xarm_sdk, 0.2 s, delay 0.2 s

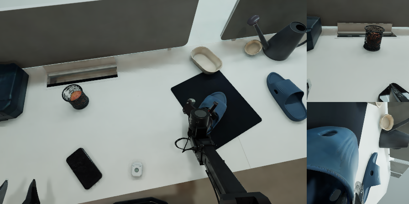R 444 -439 100, 63 -64 -44, 33 -30 90, 5. L 246 283 154, 99 -9 -14, -9 -100 4, 87. Camera 209 -153 761, 41 -6 -91, -13 -99 0
right.set_servo_cartesian([443.5, -438.9, 99.9, 116.3, 1.0, 45.2])
right.set_gripper_position(46)
left.set_servo_cartesian([245.8, 283.2, 153.8, 165.6, -81.7, 9.2])
left.set_gripper_position(846)

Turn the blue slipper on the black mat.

right.set_servo_cartesian([424.7, -423.3, 98.0, 114.6, 0.8, 20.5])
right.set_gripper_position(0)
